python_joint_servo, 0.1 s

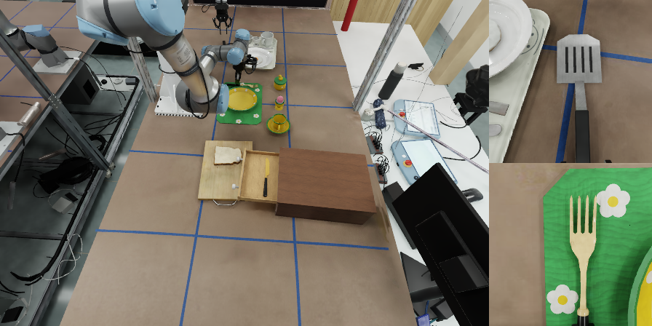R joints 16 -27 65 -85 106 80, 300 139 22, -10 0 -99, -1 -100 0, 12. L joints -16 -52 -98 -190 -100 -3, 177 598 90, 6 -41 -91, -99 -15 0, 40. Camera 400 -1124 1003, -2 57 -82, 100 5 0
right.servo_j([0.271, -0.463, 1.136, -1.491, 1.858, 1.393])
right.gripper.move(0.012)
left.servo_j([-0.281, -0.914, -1.707, -3.313, -1.752, -0.055])
left.gripper.move(0.040)

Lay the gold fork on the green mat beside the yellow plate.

right.servo_j([0.271, -0.466, 1.139, -1.492, 1.858, 1.393])
right.gripper.move(0.028)
